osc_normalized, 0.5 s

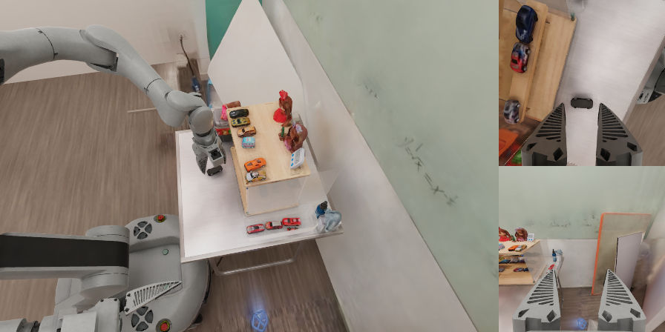R 338 -274 313, 93 -4 -37, -3 -100 1, 119. L 459 244 66, 3 6 -100, -95 -31 -5, 81. Camera 482 -331 963, 11 52 -85, 98 -21 0

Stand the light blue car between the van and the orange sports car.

[0.000, 0.000, 0.000, 0.000, 0.000, 0.000, -0.98, -0.015, 0.022, -0.070, 0.115, 0.106, -0.094, -0.36]
